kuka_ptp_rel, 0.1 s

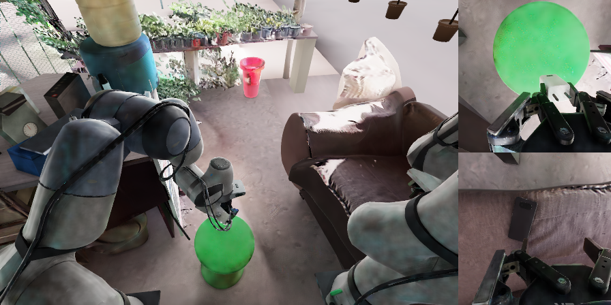R joints -39 -3 -17 -160 -4 158 30, 219 -640 417, -1 0 -100, 99 14 -1, 88. L joints -30 47 -4 -127 22 172 -19, 383 29 204, -2 2 -100, 59 81 1, 38. Camera -134 27 1126, 70 -5 -71, -10 -100 -3

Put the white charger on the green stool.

L: PTP_REL {A1 -0.31, A2 2.97, A3 0.26, A4 2.21, A5 -0.01, A6 0.90, A7 -0.01}
L: GRIP(0.2)
